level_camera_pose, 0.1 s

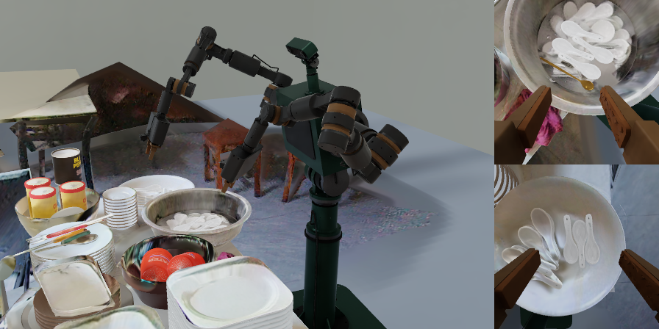R -370 643 1881, -32 94 -11, -34 0 94, 60. L -58 614 1486, -41 89 20, 43 0 90, 36. Base. Camera 834, 0 34 94, 100 0 0
R407661720468594489466500594060 L486653621459589520543500590036 B500500500

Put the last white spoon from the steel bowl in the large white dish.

done
